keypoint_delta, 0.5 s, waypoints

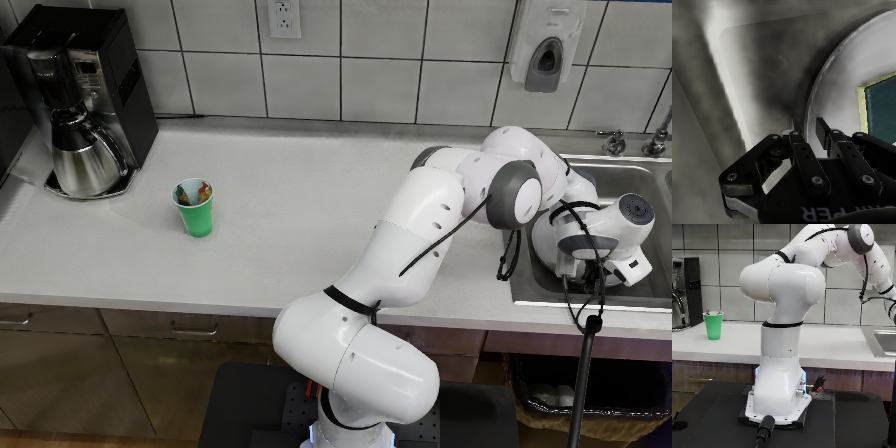R 582 1221 942, 5 97 24, 23 -24 94, 24. Camera 1121, 0 73 68, 100 0 0

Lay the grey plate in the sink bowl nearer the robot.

R499388495502499500502499500
